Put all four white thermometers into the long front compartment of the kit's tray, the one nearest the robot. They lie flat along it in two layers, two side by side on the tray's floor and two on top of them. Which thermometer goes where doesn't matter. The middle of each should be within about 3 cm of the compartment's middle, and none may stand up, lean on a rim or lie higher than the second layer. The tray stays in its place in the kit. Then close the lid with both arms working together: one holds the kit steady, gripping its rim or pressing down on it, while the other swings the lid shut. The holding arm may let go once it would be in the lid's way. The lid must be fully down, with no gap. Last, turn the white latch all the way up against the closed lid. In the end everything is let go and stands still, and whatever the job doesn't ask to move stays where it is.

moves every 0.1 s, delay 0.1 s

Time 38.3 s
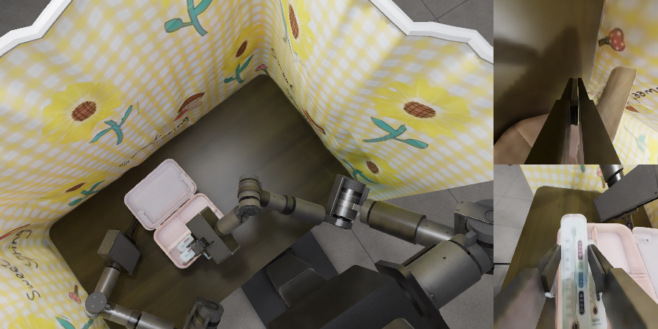C580 R458795229443572460435490575029e573777256 L405824255521546586472418550000e464796165

L501502498
hold
hold
hold
R501507500500501498500e500500499
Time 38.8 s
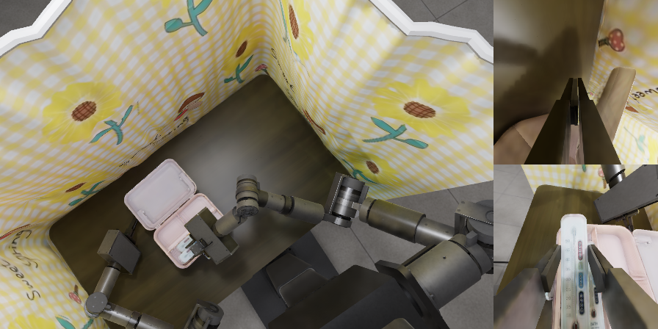C580 R458795229443572460435490575029e572776257 L405825255521547586472418551000e464796164

R504520500500502495500e501501499
R505523499500501494500e501501499
R503513499500500497500e500500499
R501503500
hold
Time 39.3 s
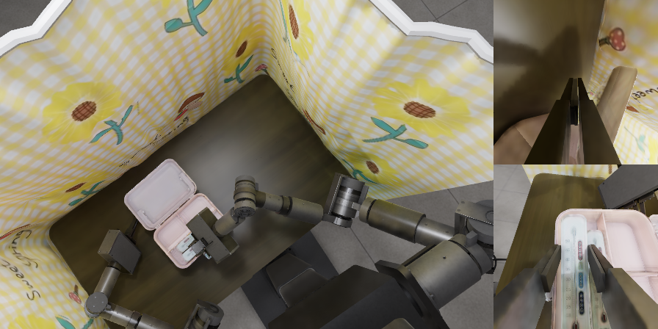C580 R460801230447576461436494576029e573776257 L405825255521547586472419551000e464796163

hold
hold
R500500500500500500514
R500500500500500500508
hold
hold
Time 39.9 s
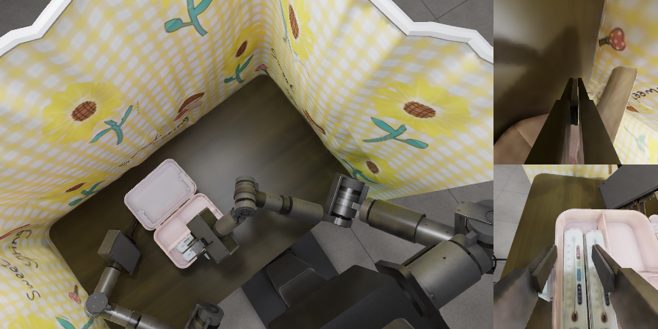C580 R460801230447576461436494576038e573776257 L405825255521547586472419551000e464796163

hold
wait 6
R509491501e502502495
R527475505e506508485
R530473509e507509482
R515486506e504505490
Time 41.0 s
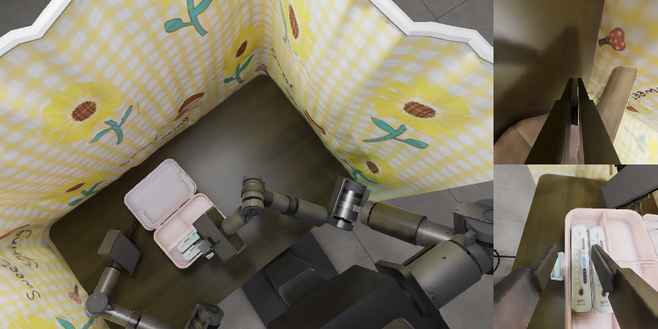C580 R467795231448576462435493576037e574778254 L405825255521547586472419551000e464796163

R503497501
hold
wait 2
R507507507503499497500e500500498
R526524524508498491500e502502494
R541533534510497486500e504504492
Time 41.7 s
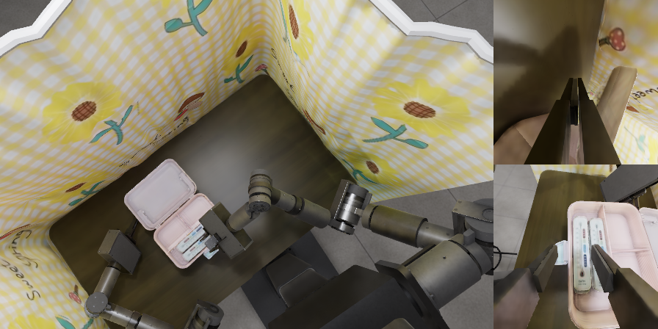C580 R472797235451579464434493575037e575779252 L405825255521547586472419551000e464796163

R536526527507497488500e503503493
R515511511502499495500e501501497
R502502502
hold
hold
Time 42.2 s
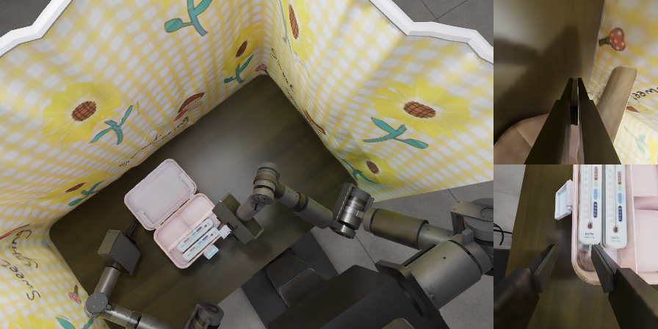C580 R483805244463588470431495572037e576780249 L405825255521547586472419551000e464796163

hold
R500500500500500500463
R500500499500500500463
R500500500500500500483
hold
hold
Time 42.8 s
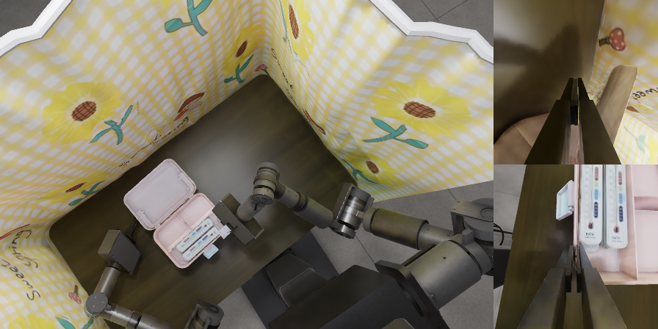C580 R483805244463588470431496572003e576780250 L405825255521547586472419551000e464796164

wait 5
L502500508
L503499516
L506499525
L508499531e497499505
L507491521e495501497
L503486507
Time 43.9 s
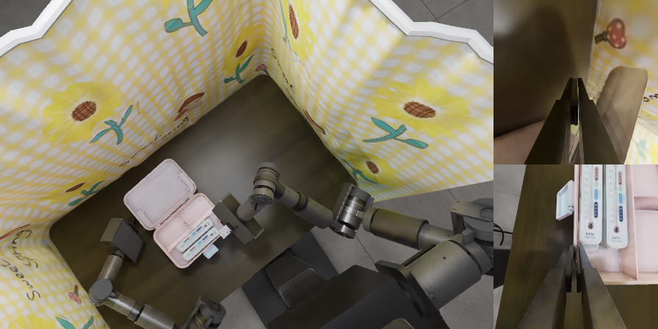C580 R483805244463588470431496572003e576780250 L407823265520546586472418550000e463796166

L495474508511502504500
L491464513522504507500
L491454510527505510500e486503484
L493446507529505513500e485502485
L502446497526505515500
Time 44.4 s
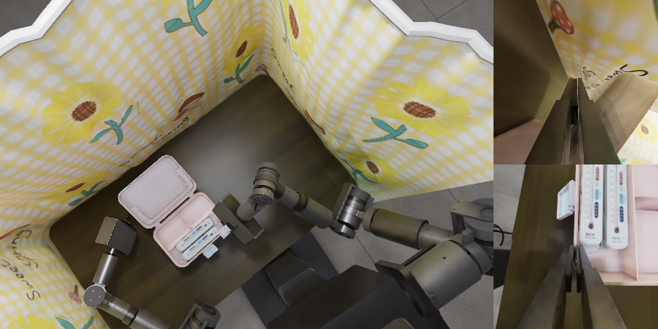C580 R483805244463588470431496573003e576780249 L406804271523518596486403522000e460796163

L510444491523505515500
L519447483519506517500
L526451476516507518500
L533463470511507517500
L537472466508508517500e505507474
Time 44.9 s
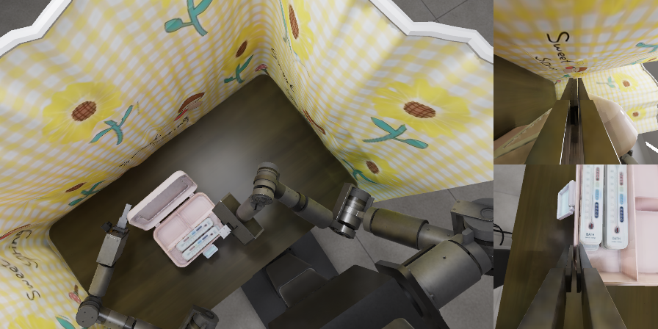C580 R483805244463588470431496572003e576780250 L415777263533491594517403484000e459797158

L537484466505508517500e503506471
L535496467502508516500
L529502472501507512500
L523505478500506510500
L512503488500504506500
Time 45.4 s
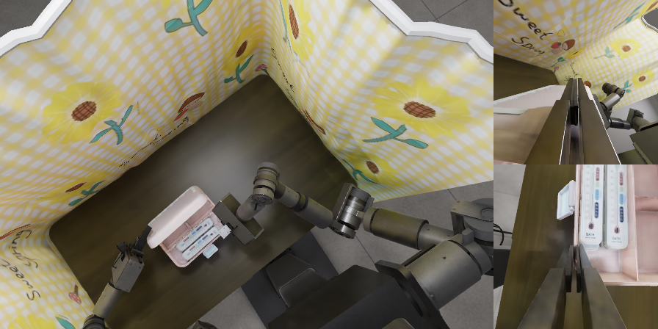C580 R483805244463588470431496572003e576780250 L433771246549496587541413473000e461800146

L503501497
hold
hold
hold
R500500500500500500522
R500500500500500500522
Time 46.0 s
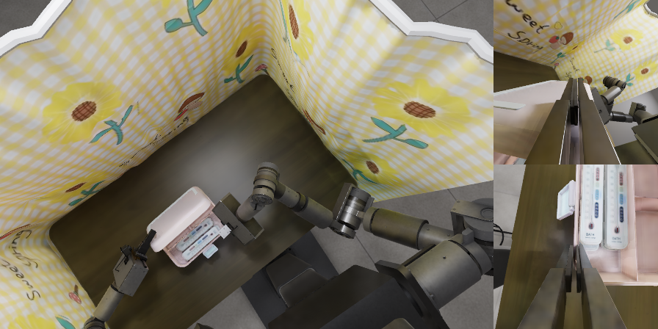C580 R483805244463588470431496572009e577780249 L434771245550497586542414472000e461800144

R500500500500500500509
hold
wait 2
R501492498497505506500 L505502497499501502500
R502485497494510512500 L510504494499503505500
R506488493491514514500e537527489 L515508488499506509500
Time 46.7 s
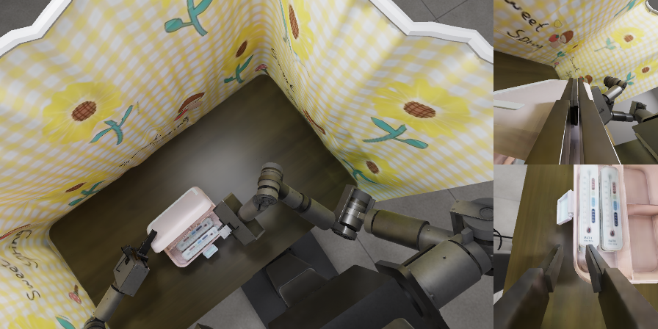C580 R483801243453583469437492577024e582784245 L436772244552499585544415472000e461800143

R509492490489516514500e546530487 L519512483499508511500
R516503488487521513476 L520517481498509512500
R519509482484525512476 L520520481498510514500
R523521474480526508494e571520440 L518522483498511515500e493499495
R525529470478527505500e573510440 L516523486497511514500e492499498
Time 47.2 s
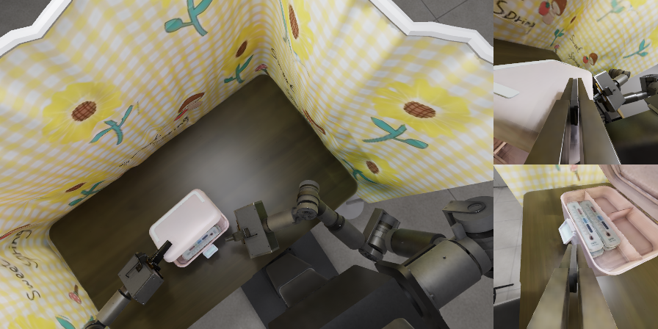C580 R487799237425561476470501596000e604795229 L446780236564514576557425466000e458800138

R520534474477523504500 L513521490497511514500
R512532477475520504500 L512520490497511514500
R499530487474515505500 L509517493498510512500
R490527492473511507500e519502500 L506515495498509510500
R483523502476508507500e509509521 L504511497498507508500
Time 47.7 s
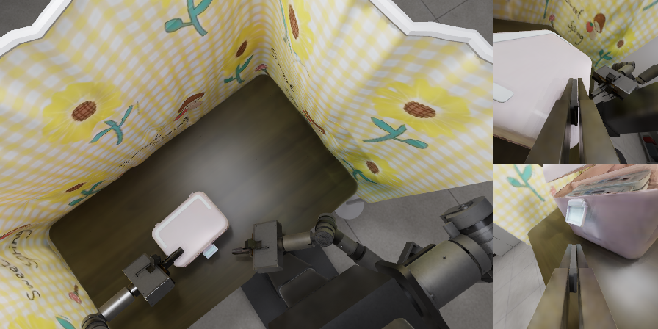C580 R489813228410540483505549587000e628796207 L452792230572535560567439456000e452799137

R480520505479504507500 L503508498499505506500
R480513508484502507500 L502505499500503504500e500500506
R483510507489501505500 L501503499500502503500e502500507
R491505504494500503500 L501502501
R498502501e502504514 L501502500500501501500
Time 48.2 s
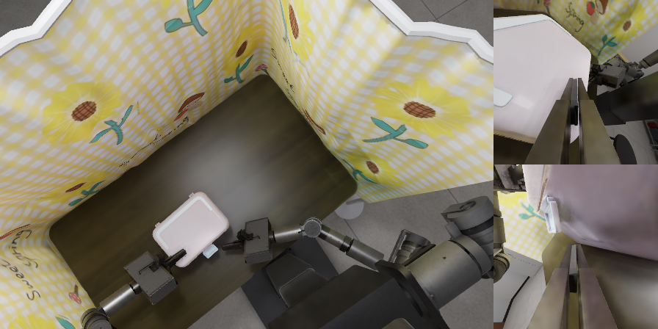C580 R481819231406526479503570572000e627798215 L453795230572541556568444454000e450799139

Re504504511
hold
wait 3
L500501501
hold
L500501500
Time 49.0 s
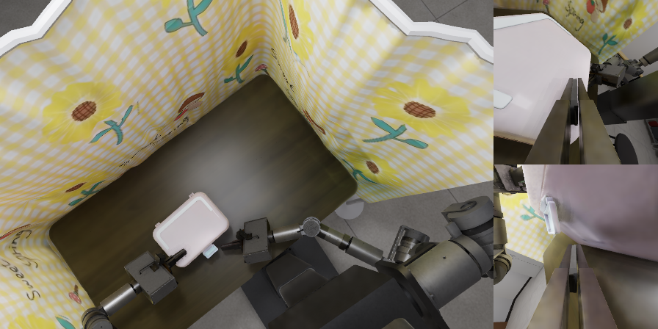C580 R481819231406525478502570571000e627799219 L453795230572542555568444453000e450799139

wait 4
R492500499e495502508
R479502498e487504523
R477503498e485504527
R487501499e491502515
R497500500
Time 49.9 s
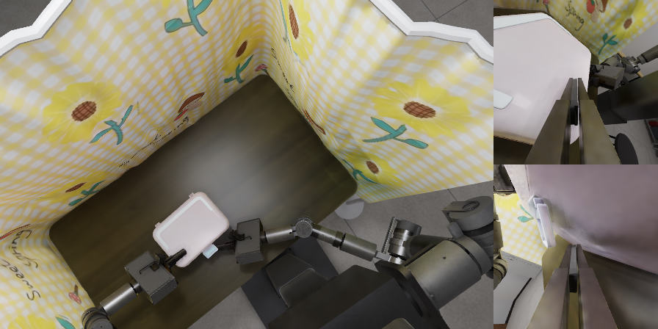C580 R474820230406525478502570571000e624800225 L453796230572542555568444453000e450799139

hold
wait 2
R502488497e501500497
R507467493e505499491
R509464494e505499490
R505481499e503499494
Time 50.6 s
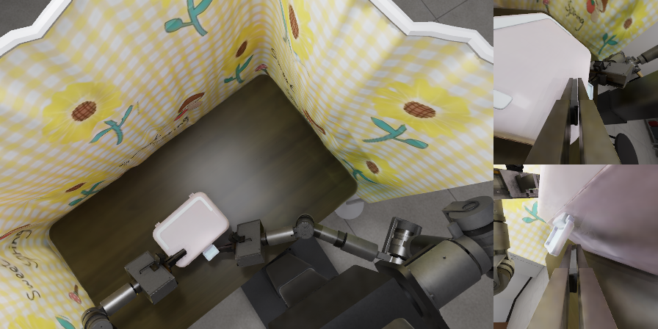C580 R476810228406525478502570571000e625800224 L453796230572542555568444453000e450799139

R502496500
hold
hold
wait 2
R496492501e494499500
R489479502e485498502
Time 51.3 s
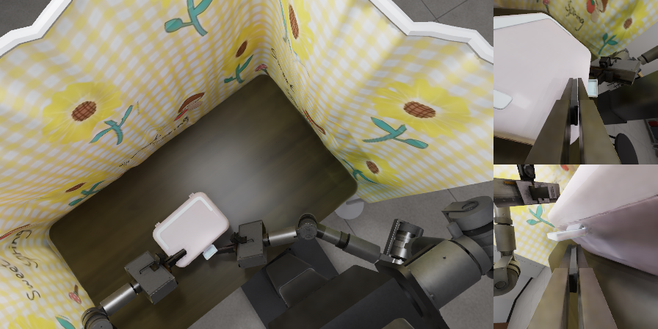C580 R477809228406525478502570571000e625800223 L453796230572542555568444453000e450799139

R487475503e483498503
R492484503e490499502
R497494501
hold
hold
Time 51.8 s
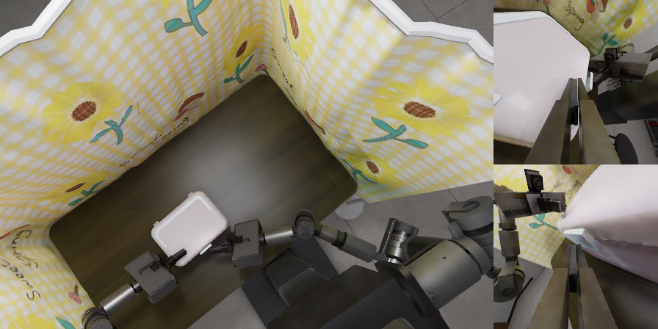C580 R473803229406525478502570571000e621800223 L453796230572542555568444453000e450798139

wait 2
R502500498 L500497500
R505500496 L500493501
R510500494500500500514 L498487505500500500514
R514501492500500499510e516503502 L497483509500500501510
R518502493500500499522e520504504 L496481515500500501522
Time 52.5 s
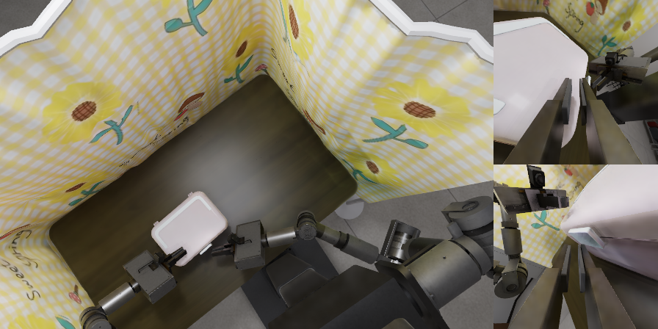C580 R476802227406525478502571571012e624800222 L453791232572542555568444453012e448798142

R520502494501500500518 L496480519501501500518
R517502496500500500516 L496484517501501500516
R513502498500500500510 L496489514500500500510e496496520
R506501499 L498494508e500498513
R502501500 L500497504
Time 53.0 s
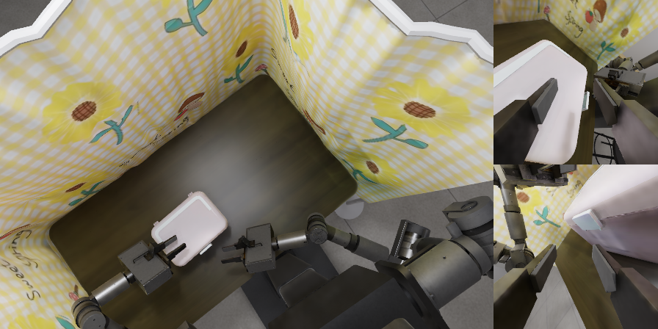C580 R483802226406525479502570571040e631801222 L451785238572542555568444453040e443796150

hold
hold
hold
hold
hold
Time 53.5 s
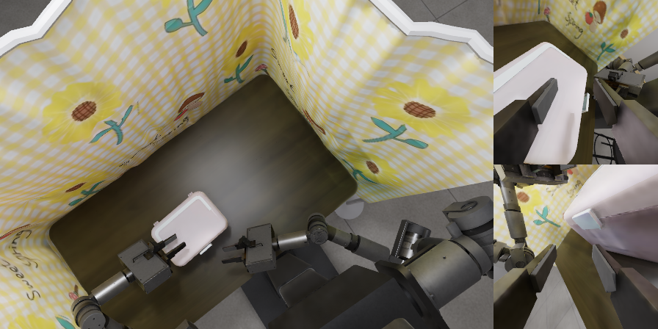C580 R483802226406525479502570571040e631801222 L451785239572542555568444453040e443796151

hold
hold
hold
hold
hold
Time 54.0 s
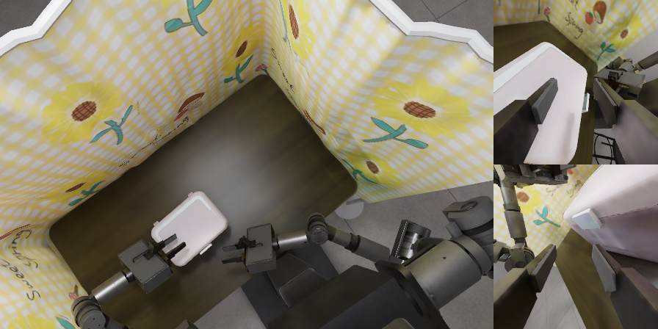C580 R483802226406525479502570571040e631801222 L451785239572542555568444453040e443796151

hold
hold
hold
hold
hold
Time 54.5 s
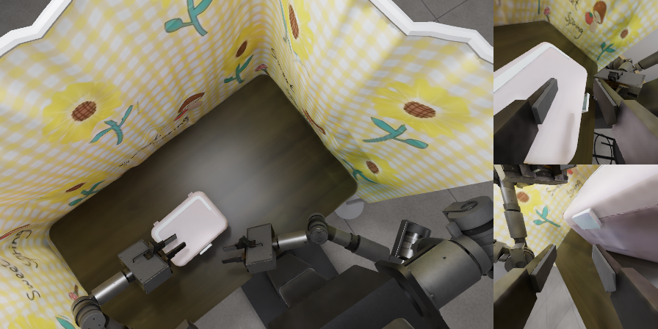C580 R483802226406525479502570571040e631801222 L451785239572542555568444453040e443796151

done
